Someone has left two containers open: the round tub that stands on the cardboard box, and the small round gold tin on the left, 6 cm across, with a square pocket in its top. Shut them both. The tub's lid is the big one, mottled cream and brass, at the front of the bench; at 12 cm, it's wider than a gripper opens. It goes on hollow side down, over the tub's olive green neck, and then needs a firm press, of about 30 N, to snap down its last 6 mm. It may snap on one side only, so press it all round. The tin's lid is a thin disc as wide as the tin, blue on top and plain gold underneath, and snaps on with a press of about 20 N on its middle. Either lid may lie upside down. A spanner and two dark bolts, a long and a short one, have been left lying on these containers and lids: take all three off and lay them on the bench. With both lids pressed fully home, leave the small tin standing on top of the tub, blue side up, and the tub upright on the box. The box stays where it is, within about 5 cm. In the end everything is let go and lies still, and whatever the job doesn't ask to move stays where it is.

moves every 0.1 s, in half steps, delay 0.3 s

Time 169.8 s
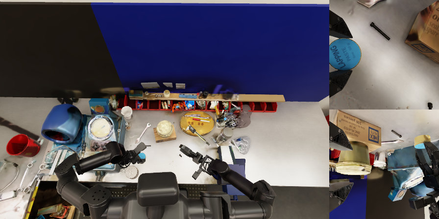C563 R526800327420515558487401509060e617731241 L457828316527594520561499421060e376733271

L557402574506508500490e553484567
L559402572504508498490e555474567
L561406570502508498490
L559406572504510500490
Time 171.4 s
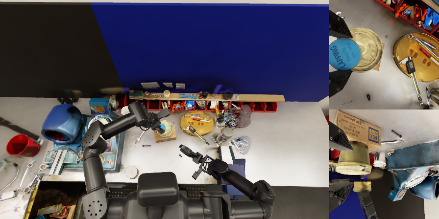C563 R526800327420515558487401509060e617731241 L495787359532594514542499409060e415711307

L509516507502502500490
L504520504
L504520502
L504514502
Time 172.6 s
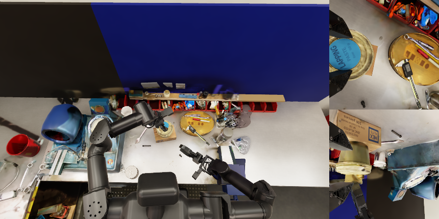C563 R526800327420515558487401509060e617731241 L500793364531594514540501408060e422710309

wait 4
L500500500498500500523
L500500500498500500523
L498500502500500500520
L498500502502500500508
hold
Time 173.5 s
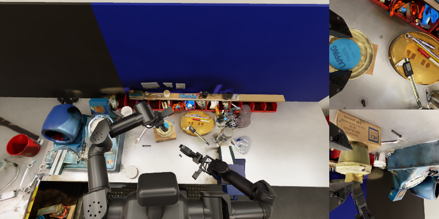C563 R526800327420515558487401509060e617731241 L500793364532594513540499408068e422710309

hold
hold
hold
L500476500
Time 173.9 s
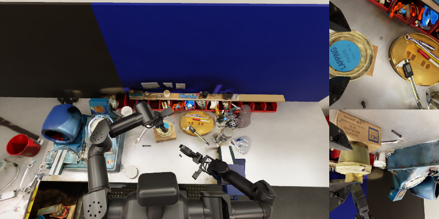C563 R526800327420515558487401509060e617731241 L500793364531594514540500408082e422710309

L498450498
L475448488505496492500
L452464475509492485500
L448486475505490488500
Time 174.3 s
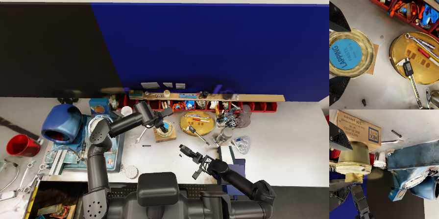C563 R526800327420515558487401509060e617731241 L500791363531594513540499408082e420710309

L450492471505490488500
L446490466509490485500
L440494466507490485500
L446496468505492488500
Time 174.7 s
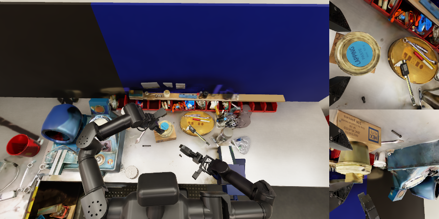C563 R526800327420515558487401509060e617731241 L492784359538590520545501411082e405711304

L454496471505492490500
L460496475505494492500
L467498480503494492500
L473498484504496494500
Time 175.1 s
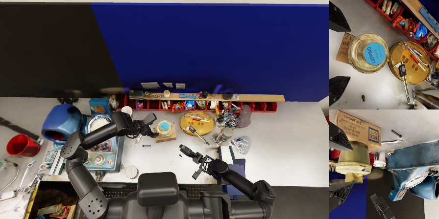C563 R526800327420515558487401509060e617731241 L482782353546585527550501413082e389714293

L481500489
L487498491500498498500e487510481
L489496493502496496500e487510481
L487500493
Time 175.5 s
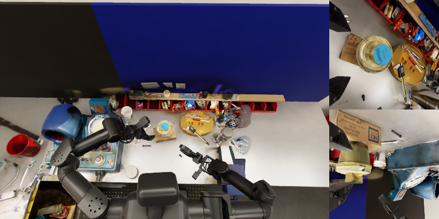C563 R526800327420515558487401509060e617731241 L476781349549581531553501415082e380715285

L487502493502498498500
L490498495
L487500491502498498500
L492498495
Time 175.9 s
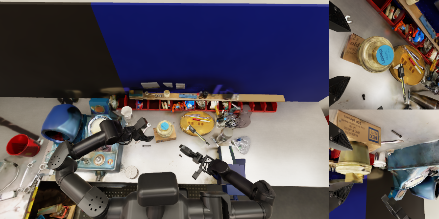C563 R526800327420515558487401509060e617731241 L474781347550580533554500416082e377716282

L494500496
hold
hold
hold
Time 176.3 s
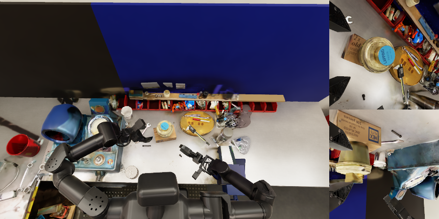C563 R526800327420515558487401509060e617731241 L472781346551579534555500417082e375716279

hold
hold
hold
hold
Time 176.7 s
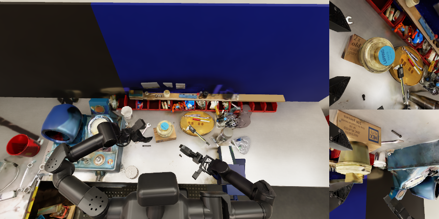C563 R526800327420515558487401509060e617731241 L472780346551579534555500417082e375716279

hold
hold
hold
hold
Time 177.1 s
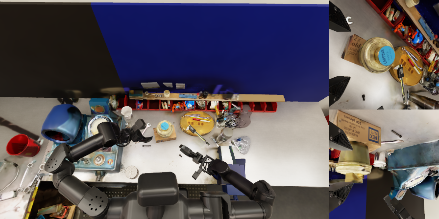C563 R526800327420515558487401509060e617731241 L472780346551579534555500417082e375716279

hold
hold
hold
hold
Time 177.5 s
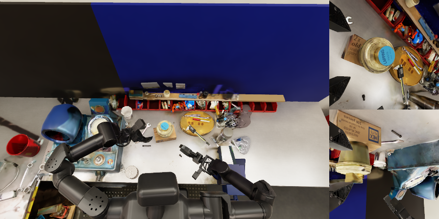C563 R526800327420515558487401509060e617731241 L472780346551579534555500417082e375716279

done
